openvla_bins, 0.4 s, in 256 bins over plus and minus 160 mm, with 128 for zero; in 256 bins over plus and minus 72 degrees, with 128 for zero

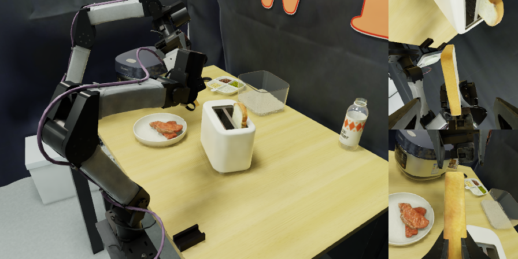R -30 -145 962, -6 -29 95, 90 -44 -8, 8. L -50 -230 1074, 37 84 -39, 85 -48 -21, 66. Camera 697, 0 -84 -54

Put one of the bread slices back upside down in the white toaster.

128 128 129 128 128 128 12 131 134 120 122 126 133 188
